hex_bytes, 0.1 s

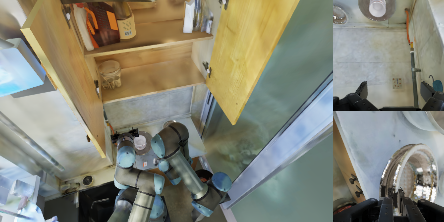R -8 1395 651, 3 81 58, 4 -58 81, 11. L -241 831 555, -25 54 80, -95 0 -30, 88. Camera 1470, 0 76 65, 100 0 0

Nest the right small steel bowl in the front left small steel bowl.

800800800800800800B37800800800800800800000
